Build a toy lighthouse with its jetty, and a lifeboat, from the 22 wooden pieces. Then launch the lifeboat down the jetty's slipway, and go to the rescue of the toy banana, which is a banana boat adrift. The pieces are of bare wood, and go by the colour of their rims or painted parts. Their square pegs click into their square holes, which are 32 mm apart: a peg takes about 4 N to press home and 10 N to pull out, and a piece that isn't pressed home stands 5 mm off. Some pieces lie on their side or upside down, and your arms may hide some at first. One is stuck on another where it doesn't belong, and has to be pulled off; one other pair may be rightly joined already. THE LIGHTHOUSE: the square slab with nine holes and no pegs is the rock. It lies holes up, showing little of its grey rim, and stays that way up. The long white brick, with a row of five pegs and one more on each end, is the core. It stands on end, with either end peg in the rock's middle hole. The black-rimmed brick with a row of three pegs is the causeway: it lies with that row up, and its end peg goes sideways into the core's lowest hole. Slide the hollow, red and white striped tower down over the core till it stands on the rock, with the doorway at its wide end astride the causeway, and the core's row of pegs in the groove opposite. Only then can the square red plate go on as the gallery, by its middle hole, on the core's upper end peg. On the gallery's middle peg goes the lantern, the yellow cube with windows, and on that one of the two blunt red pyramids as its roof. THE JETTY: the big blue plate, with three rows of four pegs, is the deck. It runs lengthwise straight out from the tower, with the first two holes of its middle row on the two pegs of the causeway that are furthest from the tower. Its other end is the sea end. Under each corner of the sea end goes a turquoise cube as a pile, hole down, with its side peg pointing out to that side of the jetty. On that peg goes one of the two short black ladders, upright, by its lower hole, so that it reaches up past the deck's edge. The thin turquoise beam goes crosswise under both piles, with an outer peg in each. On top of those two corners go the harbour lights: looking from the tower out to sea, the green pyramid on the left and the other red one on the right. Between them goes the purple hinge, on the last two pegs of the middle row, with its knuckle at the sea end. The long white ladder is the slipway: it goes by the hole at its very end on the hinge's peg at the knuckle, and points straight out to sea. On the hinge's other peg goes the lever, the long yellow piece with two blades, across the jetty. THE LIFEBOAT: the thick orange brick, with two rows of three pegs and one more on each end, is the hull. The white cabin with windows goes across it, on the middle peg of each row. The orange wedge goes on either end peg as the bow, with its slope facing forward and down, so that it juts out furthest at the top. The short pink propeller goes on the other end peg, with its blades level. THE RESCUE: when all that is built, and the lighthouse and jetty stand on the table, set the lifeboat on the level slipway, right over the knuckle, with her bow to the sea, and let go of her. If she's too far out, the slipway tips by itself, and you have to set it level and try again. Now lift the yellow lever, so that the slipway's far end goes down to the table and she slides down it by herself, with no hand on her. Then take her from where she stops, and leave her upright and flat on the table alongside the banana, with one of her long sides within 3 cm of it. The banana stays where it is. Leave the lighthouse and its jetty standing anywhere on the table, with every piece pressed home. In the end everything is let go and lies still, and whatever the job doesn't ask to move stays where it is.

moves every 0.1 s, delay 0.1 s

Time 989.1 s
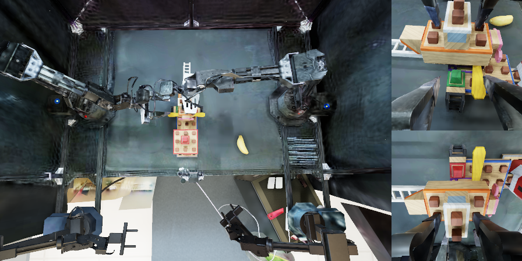C579 R487720329474597498501499400046 L475730320589545503507493400048

R496492499499500503500
R496491498499500503500
R497491498499499503500
R496491499499500504500 L504498487497505503490
R495490498499500504500 L507496474493511505490
R498476499499500505500 L507494465492514507494
